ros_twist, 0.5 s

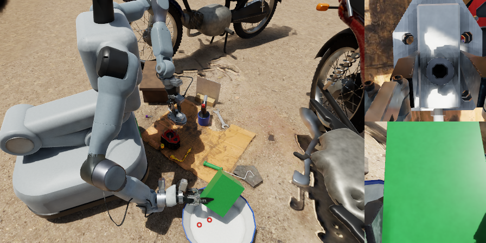R 263 -480 166, 95 -32 4, -28 -73 62, 74. L 292 56 195, 13 -25 -96, -89 -47 0, 36. Camera -20 -871 1109, 24 66 -71, 94 -35 0

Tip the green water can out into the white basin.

right_twist: {linear: {x: -0.002, y: -0.003, z: 0.000}, angular: {x: 0.06, y: -0.05, z: -0.03}}
right_gripper: {position: 0.032}
left_twist: {linear: {x: -0.027, y: 0.002, z: 0.006}, angular: {x: 0.00, y: -0.01, z: -0.01}}
left_gripper: {position: 0.000}
